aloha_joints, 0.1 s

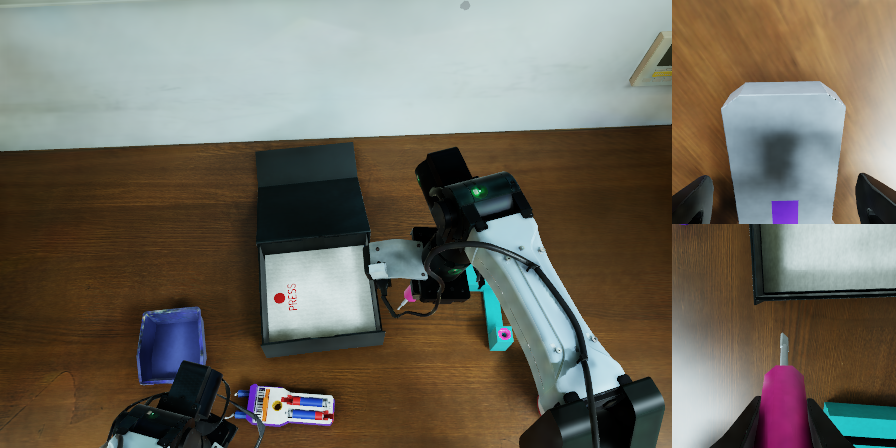R joints 15 109 104 -82 -11 -77, 351 -126 194, 1 20 -98, 100 2 1, 21. L joints -16 73 28 -45 -1 102, 151 204 21, -2 0 -100, -88 48 2, 66. Camera 60 -7 941, 47 0 -88, -3 -100 -1
[-0.284, 1.275, 0.485, -0.785, -0.011, 1.781, 0.64, 0.255, 1.904, 1.819, -1.433, -0.192, -1.335, 0.20]

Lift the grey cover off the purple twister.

[-0.286, 1.224, 0.553, -0.874, -0.009, 1.779, 0.65, 0.241, 1.693, 1.566, -1.301, -0.354, -1.222, 0.07]
